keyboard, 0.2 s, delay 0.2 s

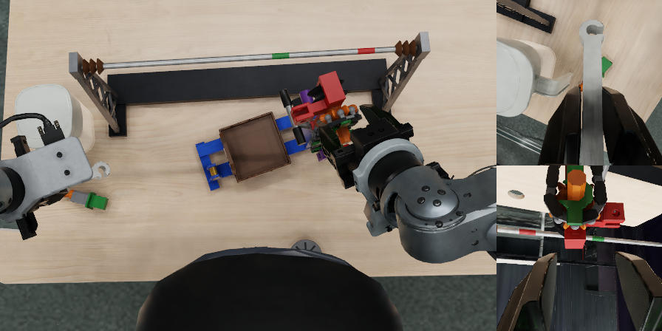R 101 564 154, -27 70 67, -93 -1 -37, 42. L -233 682 104, 23 95 21, 39 11 -91, 14. Camera 821, 0 98 18, 100 0 0

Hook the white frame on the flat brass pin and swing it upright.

L> d3 r1 w5 i5 e6 j4 x14
